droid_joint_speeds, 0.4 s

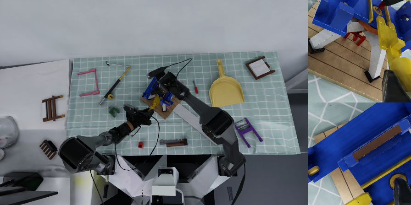R joints 42 117 -101 -5 61 18, 366 8 126, 22 12 -97, 45 -89 -1, 7. L joints -35 88 -14 13 -45 -40, 252 74 114, 62 -65 -43, -43 -74 51, 21. Camera 0 -11 1062, 30 6 -95, 1 -100 -6

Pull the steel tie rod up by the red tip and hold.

[0.00, 0.00, 0.00, 0.00, 0.00, 0.00, 1.00, 0.01, 0.00, -0.01, 0.02, 0.00, -0.01, 1.00]
